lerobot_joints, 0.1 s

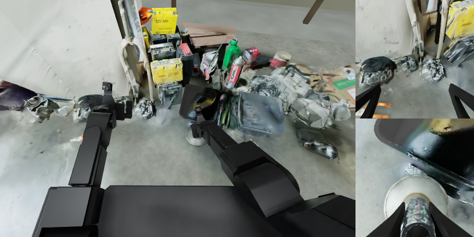R joints -26 -4 20 -30 -7 -1 27, 607 -75 55, 47 13 -87, 26 -97 0, 34. L joints 6 -9 1 86 1 -1 -34, 611 280 270, 85 9 -53, 2 -99 -15, 99. Torso joints 320. Base. Camera 218 24 780, 53 1 -85, 1 -100 0
{"right_j1.pos": -26.4, "right_j2.pos": -4.3, "right_j3.pos": 20.4, "right_j4.pos": -30.3, "right_j5.pos": -7.4, "right_j6.pos": -1.4, "right_j7.pos": 27.2, "right_grip.pos": 34, "left_j1.pos": 6.2, "left_j2.pos": -9.1, "left_j3.pos": 0.7, "left_j4.pos": 86.1, "left_j5.pos": 0.5, "left_j6.pos": -0.5, "left_j7.pos": -34.5, "left_grip.pos": 99, "t1.pos": 320.0, "forward.pos": 0.0, "left.pos": 0.0, "turn_left.pos": 0.0}

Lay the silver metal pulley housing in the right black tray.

{"right_j1.pos": -23.7, "right_j2.pos": -3.0, "right_j3.pos": 20.4, "right_j4.pos": -36.6, "right_j5.pos": -7.2, "right_j6.pos": -1.9, "right_j7.pos": 33.8, "right_grip.pos": 0, "left_j1.pos": 6.2, "left_j2.pos": -9.1, "left_j3.pos": 0.7, "left_j4.pos": 86.1, "left_j5.pos": 0.5, "left_j6.pos": -0.5, "left_j7.pos": -34.5, "left_grip.pos": 100, "t1.pos": 320.0, "forward.pos": -0.1, "left.pos": 0.0, "turn_left.pos": 0.0}
